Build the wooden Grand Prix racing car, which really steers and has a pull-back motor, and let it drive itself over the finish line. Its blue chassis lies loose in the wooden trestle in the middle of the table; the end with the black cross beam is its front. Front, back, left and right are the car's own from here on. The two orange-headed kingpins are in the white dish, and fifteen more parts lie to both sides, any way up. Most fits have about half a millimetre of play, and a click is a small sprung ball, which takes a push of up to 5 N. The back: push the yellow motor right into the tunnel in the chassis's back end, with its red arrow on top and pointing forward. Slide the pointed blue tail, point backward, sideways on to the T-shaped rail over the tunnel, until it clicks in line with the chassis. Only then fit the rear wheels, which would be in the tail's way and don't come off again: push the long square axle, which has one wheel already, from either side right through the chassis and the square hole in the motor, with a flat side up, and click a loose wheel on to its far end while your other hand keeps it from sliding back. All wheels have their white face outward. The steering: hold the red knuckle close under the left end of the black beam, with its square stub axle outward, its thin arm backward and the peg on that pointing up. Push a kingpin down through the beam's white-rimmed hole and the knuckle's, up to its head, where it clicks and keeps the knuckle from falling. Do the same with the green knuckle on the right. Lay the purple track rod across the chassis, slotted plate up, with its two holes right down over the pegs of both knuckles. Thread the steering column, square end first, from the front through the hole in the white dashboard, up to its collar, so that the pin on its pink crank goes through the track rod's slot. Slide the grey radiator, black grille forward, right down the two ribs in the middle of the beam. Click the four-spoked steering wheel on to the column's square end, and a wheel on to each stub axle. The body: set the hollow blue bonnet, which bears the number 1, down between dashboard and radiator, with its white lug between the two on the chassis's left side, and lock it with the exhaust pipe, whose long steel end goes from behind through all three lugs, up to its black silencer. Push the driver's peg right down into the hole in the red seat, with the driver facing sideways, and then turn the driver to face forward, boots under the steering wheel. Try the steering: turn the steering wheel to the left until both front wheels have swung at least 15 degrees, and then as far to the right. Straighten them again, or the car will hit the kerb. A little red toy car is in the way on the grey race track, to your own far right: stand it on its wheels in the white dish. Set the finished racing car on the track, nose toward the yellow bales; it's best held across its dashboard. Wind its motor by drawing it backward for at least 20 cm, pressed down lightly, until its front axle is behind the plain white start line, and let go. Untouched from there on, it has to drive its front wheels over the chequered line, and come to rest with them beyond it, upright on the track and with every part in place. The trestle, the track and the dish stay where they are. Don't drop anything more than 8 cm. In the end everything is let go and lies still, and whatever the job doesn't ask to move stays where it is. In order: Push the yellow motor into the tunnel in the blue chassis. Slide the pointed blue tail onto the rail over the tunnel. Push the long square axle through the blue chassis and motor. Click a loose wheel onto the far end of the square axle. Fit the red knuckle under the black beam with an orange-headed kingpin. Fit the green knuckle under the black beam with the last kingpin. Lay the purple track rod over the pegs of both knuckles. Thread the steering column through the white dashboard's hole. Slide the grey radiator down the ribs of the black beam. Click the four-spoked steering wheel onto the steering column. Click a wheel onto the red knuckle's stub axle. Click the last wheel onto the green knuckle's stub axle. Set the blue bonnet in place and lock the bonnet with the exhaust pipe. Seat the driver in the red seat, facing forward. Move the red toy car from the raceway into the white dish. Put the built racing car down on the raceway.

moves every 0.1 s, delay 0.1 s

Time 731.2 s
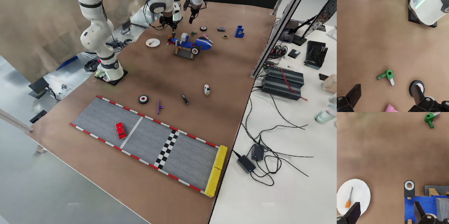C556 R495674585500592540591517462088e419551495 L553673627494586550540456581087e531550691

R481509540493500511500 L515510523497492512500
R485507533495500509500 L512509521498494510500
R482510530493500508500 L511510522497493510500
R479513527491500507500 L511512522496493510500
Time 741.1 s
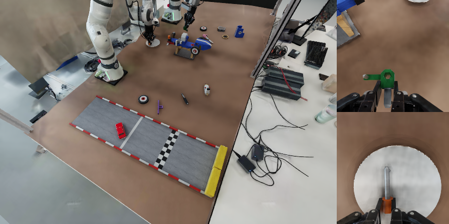C556 R450714596496600492588500453018e429565521 L535687622473594479441501580024e499546704

L468489471493475501490
L467491470493475503490
L467493469492475505490
L467495468492476507490
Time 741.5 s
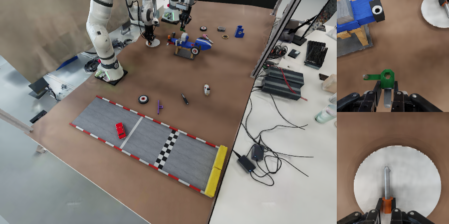C556 R450714596496600492588500453018e429565521 L527685613479592468423504563024e493547707

L475497476494483506490
L477500475495487507490
L479501473495489507490
L479501470495489508490
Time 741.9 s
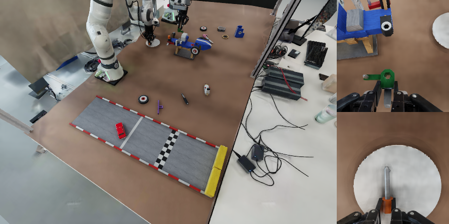C556 R450714596496600492588500453018e429565521 L521685609482590460414505550024e494547707

L479502470495491508490
L482500475496493507490
L485501477497496506490
L488500478497498505490
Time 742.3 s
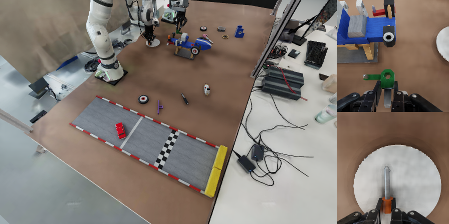C556 R450714596496600492588500453018e429565521 L518687604482589457410503544024e501546703

L490500479497498504490
L490501479497499504490
L489501480497500504490
L489501480497500504490
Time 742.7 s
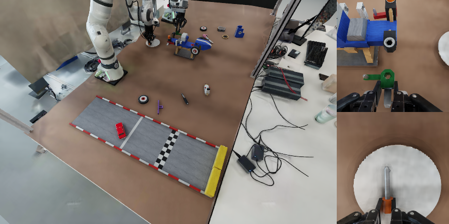C556 R450714596496600492588500453018e429565521 L517688602482588457409503542024e508546699

L490500482498500504490
L492499485498500504490
L493498487498500503490
L495497489498501502490
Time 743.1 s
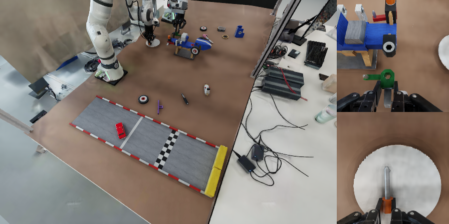C556 R450714596496600492588500453018e429565521 L515689600481588456409501542024e514547696

L495496490498501502490
L495496490498501502490
L496496491
L498498494
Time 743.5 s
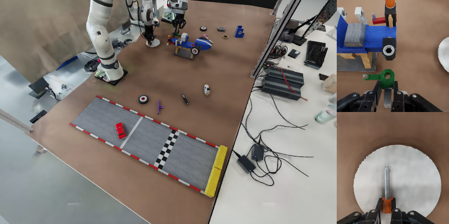C556 R450714596496600492588500453018e429565521 L514688598480587455409501542024e516547696

L499499497
hold
hold
hold
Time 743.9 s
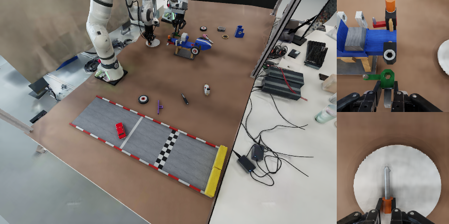C556 R450714596496600492588500453018e429565521 L514688597479587455410500543024e517547695

hold
hold
hold
hold
hold
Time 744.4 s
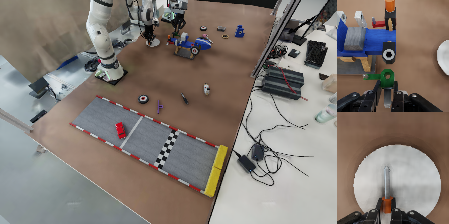C556 R450714596496600492588500453018e429565521 L514688597479587455409500542024e517547695

L499501500
L498502499
L497503498500501500490
L495504496
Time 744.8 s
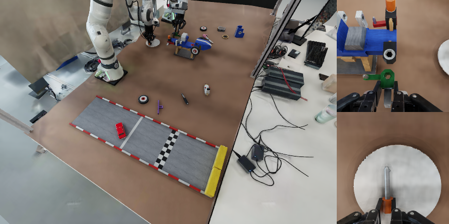C556 R450714596496600492588500453018e429565521 L514688597479587455409500542024e518547695

L493504493
L492504491
L491503489
L492503488
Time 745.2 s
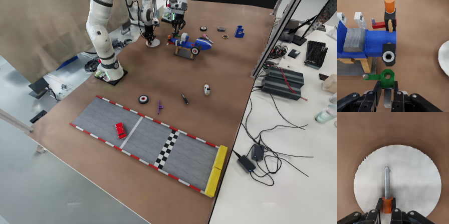C556 R450714596496600492588500453018e429565521 L513688595479587455409501542024e521548693

L494503490
L495503490
L495504490
L495503491
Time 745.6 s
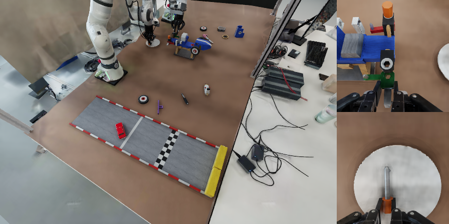C556 R450714596496600492588500453018e429565521 L512688593479586454410501543024e524549691

L496503492
L496502493
L497501494
L497501494
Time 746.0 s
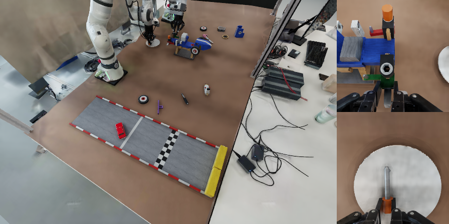C556 R450714596496600492588500453018e429565521 L511688591478586455410500543024e525550690

L497501495
L498501496
L498501497
L498501497
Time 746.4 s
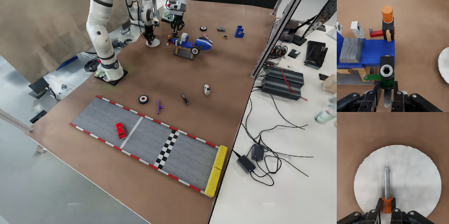C556 R450714596496600492588500453018e429565521 L511688591478587455410500543024e525550690

L498501497
L499501497
L499501498
hold
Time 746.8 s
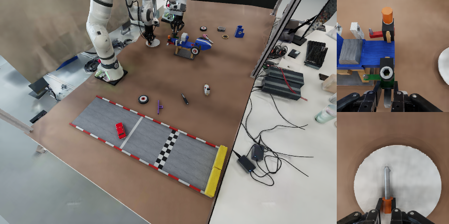C556 R450714596496600492588500453018e429565521 L510688590478587455410500543024e525550689

hold
hold
hold
hold
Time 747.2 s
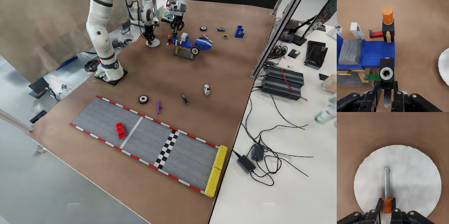C556 R450714596496600492588500453018e428564520 L510688590478587455410500543024e525550689

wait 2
R501483500499499500490
R502465500498498499490
R508456497492492496490
R514452492487486492490
R518457492483482490490
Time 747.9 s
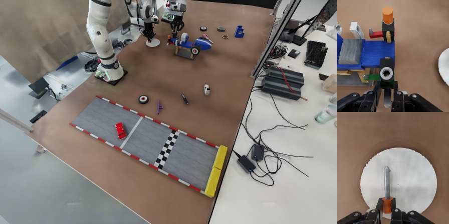C556 R450706596498599489590497457018e425562519 L510688590478587455410500543024e526550689

R520463494482480489490
R522469495481479489490
R524473496481479489490
R528474495480480489490
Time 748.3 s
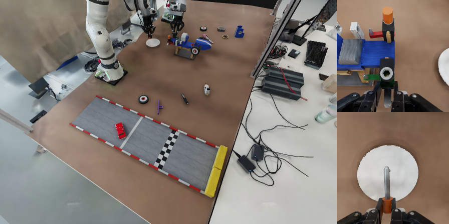C556 R454696594512596474595481476018e419559520 L510688590478587455410500543024e526550689

R530474496480480489490
R531475497481480489490
R531477498481480489490
R532478498481480489490
